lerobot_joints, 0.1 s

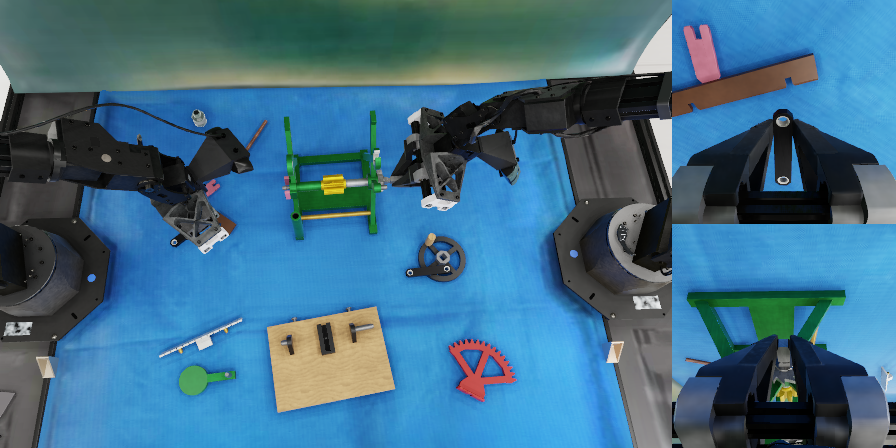R joints -28 -1 41 33 28 123, 131 -116 86, -2 48 -88, -100 -5 0, 8. L joints 17 -6 47 3 45 -23, 83 214 52, 6 -6 -100, -79 -61 -2, 13. Camera -207 3 771, 36 -1 -93, -3 -100 0
{"right_j1.pos": -27.5, "right_j2.pos": -0.6, "right_j3.pos": 41.1, "right_j4.pos": 33.4, "right_j5.pos": 28.1, "right_j6.pos": 123.3, "right_grip.pos": 12, "left_j1.pos": 16.6, "left_j2.pos": -6.2, "left_j3.pos": 47.2, "left_j4.pos": 2.7, "left_j5.pos": 44.7, "left_j6.pos": -23.0, "left_grip.pos": 20}

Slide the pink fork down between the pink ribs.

{"right_j1.pos": -27.1, "right_j2.pos": -0.4, "right_j3.pos": 40.8, "right_j4.pos": 33.6, "right_j5.pos": 27.6, "right_j6.pos": 123.3, "right_grip.pos": 0, "left_j1.pos": 12.3, "left_j2.pos": -6.7, "left_j3.pos": 49.8, "left_j4.pos": 0.2, "left_j5.pos": 45.9, "left_j6.pos": -20.1, "left_grip.pos": 0}
